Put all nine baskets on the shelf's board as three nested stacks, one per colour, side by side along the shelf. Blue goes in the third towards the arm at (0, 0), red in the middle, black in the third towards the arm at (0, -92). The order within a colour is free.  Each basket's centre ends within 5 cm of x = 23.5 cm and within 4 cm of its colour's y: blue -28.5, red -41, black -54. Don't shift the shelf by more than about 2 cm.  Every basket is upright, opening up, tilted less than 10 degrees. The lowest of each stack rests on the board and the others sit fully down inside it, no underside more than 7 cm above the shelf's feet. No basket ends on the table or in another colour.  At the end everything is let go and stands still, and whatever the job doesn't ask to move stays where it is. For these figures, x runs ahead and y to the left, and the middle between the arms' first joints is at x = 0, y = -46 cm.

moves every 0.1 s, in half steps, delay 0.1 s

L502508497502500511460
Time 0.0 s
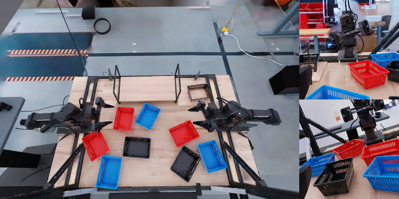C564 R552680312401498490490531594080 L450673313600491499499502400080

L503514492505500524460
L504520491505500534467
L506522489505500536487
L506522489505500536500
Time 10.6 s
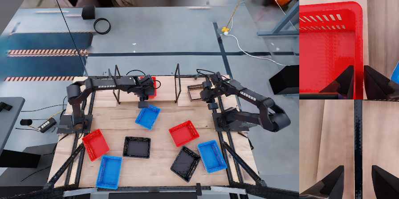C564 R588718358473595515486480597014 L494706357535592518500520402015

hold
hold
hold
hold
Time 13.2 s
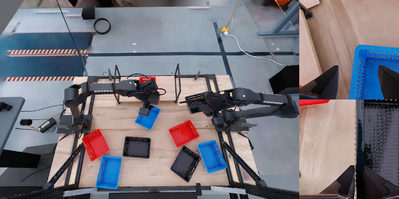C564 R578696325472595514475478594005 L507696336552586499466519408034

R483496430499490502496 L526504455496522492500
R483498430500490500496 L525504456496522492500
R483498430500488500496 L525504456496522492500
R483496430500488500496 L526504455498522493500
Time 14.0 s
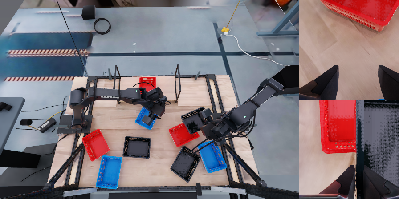C564 R571695298469595510460477589005 L517698318557579478442520421034

R484498428499484502496 L526504455495522494500
R484498428499484502496 L525506456495522494500
R484500428500482500496 L526506455495522494500
R483500430500482500496 L525508456493522492500
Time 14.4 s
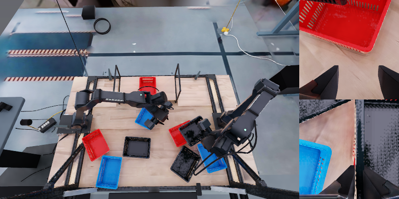C564 R568695284468594507450477584005 L522699309556575466432519430034

R483500430500480500496 L525508456493524492500
R484500428500478500496 L525508456495524494500
R484500428499476502496 L524506455495524494500
R483502430499476502496 L524508455492524494500
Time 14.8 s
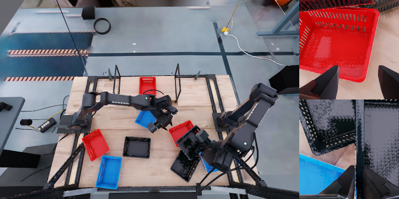C564 R564696270467595502439477576005 L527701300554571454422520440034

R490502457500486500496 L514506471495516496500
R492502461500486500496 L512506477497514498500
R491502458500484500496 L515506476495514496500
R491502456500482500496 L515506474495516496500
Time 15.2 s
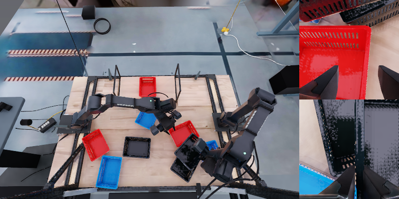C564 R562696260467594498431477569005 L530702294550567445416520449034

R494502475500488500496 L508504483497510498500
R493502480499490502496 L507502488498508499500
R494502478500490500496 L506504489497508500500
R494500478500490500496 L505504486496508499500
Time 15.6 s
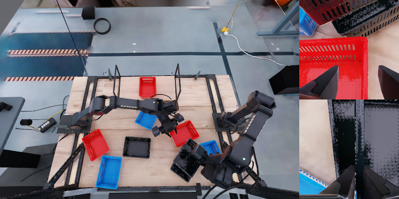C564 R560697254468594495425477562005 L532703291546565440413520455034

R496500482500492500496 L506504489497506498500
R496502485500492500496 L504502491498506499500
R497500488499494502496 L503502492
R497500490500496500496 L503500492498504499500
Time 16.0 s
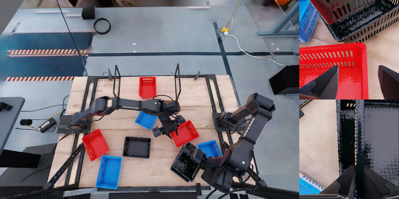C564 R559697251468595493421477557005 L533704289544564437411520459034

R497502490500496500496 L502502494
R497500488500494500496 L504502495498504499500
R497502490 L504502495
R499500494 L502502497
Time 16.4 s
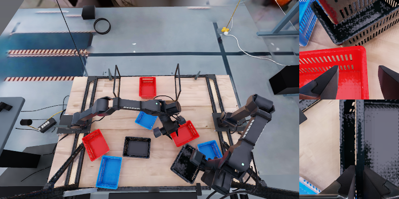C564 R559697249468595492419478555005 L534704288543563435410521461034

hold
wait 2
R501512498 L499512502
R500528497500504500496 L498526503502502501500
R498546499 L498542503
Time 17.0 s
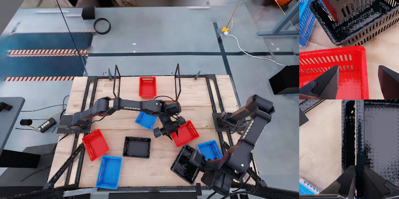C564 R559700248468595492420478555005 L533707288543563435410520461034

R498556499 L500546500
R498552499 L501542498
R498544499 L500536500
R500528500 L500524500
